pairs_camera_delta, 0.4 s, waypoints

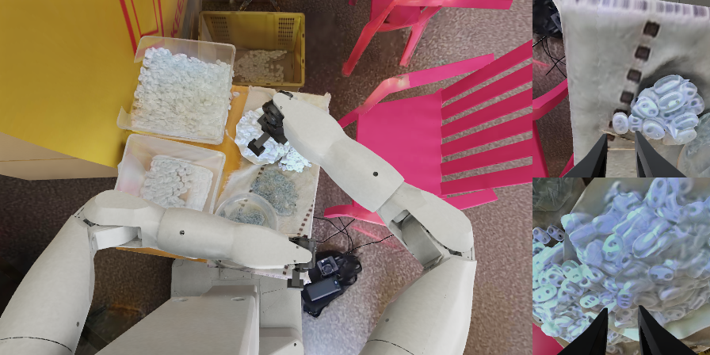R 33 -132 927, 0 17 98, -73 -67 12, 24. L 82 211 900, 0 17 99, -100 -5 1, 22. Camera 959, 0 -17 -99

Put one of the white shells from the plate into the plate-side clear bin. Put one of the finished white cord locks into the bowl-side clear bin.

R: position x=-4 y=+2 z=+3 rotation rx=-0.5 ry=+0.0 rz=-0.1 grip=+1 | L: position x=+0 y=+2 z=+4 rotation rx=-0.6 ry=-0.3 rz=-0.3 grip=+1
